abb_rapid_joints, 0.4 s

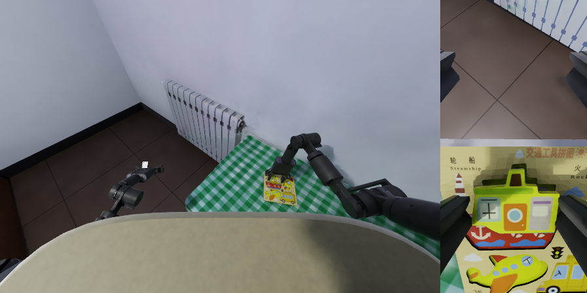R joints -57 80 72 -60 17 89 22, 538 -311 26, 1 -1 -100, -20 -98 1, 63. L joints -81 -90 105 -99 19 44 -21, 605 414 76, 75 2 -66, 0 -100 -3, 78. Torso joints 203. Base. Camera 116 4 842, 64 1 -77, 0 -100 -2
T_ROB_R: MoveAbsJ [-57.3,80.4,72.5,-60.3,16.6,89.4,21.5], vmax, fine, tool0;
T_ROB_R: g_MoveTo 62.5;
T_ROB_L: MoveAbsJ [-80.7,-89.8,104.7,-99.0,19.2,43.9,-20.9], vmax, fine, tool0;
T_ROB_L: g_MoveTo 77.6;
Set_torso [203.1];
Set_base [0.0,0.0,0.0];

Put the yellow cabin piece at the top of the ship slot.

T_ROB_R: MoveAbsJ [-58.1,80.0,72.9,-59.2,17.2,87.2,20.6], vmax, fine, tool0;
T_ROB_R: g_MoveTo 56.2;
